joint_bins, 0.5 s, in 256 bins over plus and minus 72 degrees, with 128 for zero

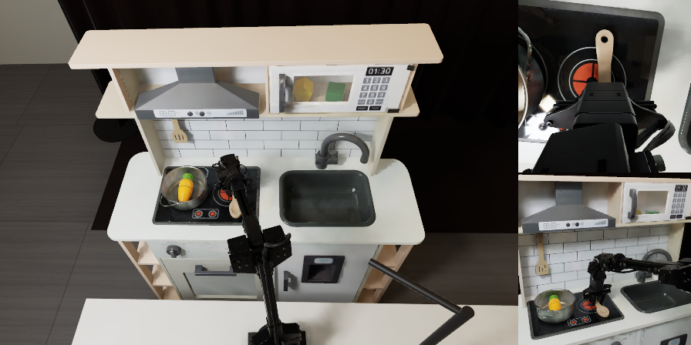R joints 15 16 -2 -3 66 13, 374 95 21, 19 0 -98, 5 -100 1, 15. Camera -199 8 831, 62 2 -79, -1 -100 -4

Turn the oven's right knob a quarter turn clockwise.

129 123 130 127 128 123 177
